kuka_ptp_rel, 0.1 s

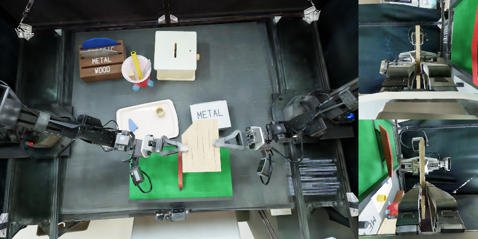R joints 31 -14 71 30 -61 -105, -102 -123 202, -12 99 -1, 1 1 100, 5. L joints -14 11 42 -3 -53 93, -111 -34 202, -21 -98 0, 1 0 -100, 6. Camera -168 -18 852, 21 -1 -98, -6 -100 -1

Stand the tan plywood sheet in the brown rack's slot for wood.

R: PTP_REL {A1 0.14, A2 -0.23, A3 -0.05, A4 0.22, A5 0.21, A6 -0.01}
R: GRIP(30.7)
L: PTP_REL {A1 -0.18, A2 0.02, A3 0.02, A4 -0.55, A5 -0.20, A6 0.24}
L: GRIP(0.0)
